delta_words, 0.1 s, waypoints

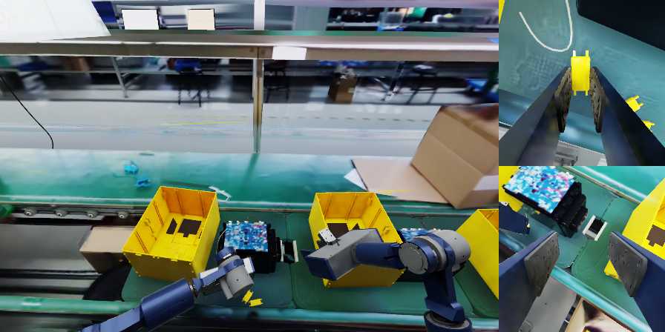R 176 600 343, -29 81 51, 87 0 49, 49. L -71 826 336, -5 99 16, 95 0 31, 17. Base. Camera 854, 0 65 76, 100 0 0

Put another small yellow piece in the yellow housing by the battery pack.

R up 1 away 1 cw 1 close 1 L left 2 up 4 near 1 tipaway 0 close 5 B500500499
